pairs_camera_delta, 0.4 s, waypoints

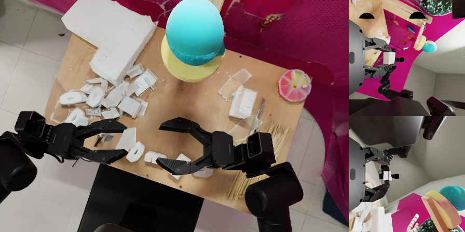R -34 61 493, -96 -16 -22, 5 -90 43, 75. L -120 59 510, 99 -3 -16, -4 91 -41, 48. Camera 749, 0 -4 -100

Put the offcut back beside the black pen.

R: position x=-11 y=-8 z=-10 rotation rx=-1.3 ry=-4.8 rz=+0.9 | L: position x=+6 y=+0 z=-11 rotation rx=-2.5 ry=+4.2 rz=-3.0 grip=-10
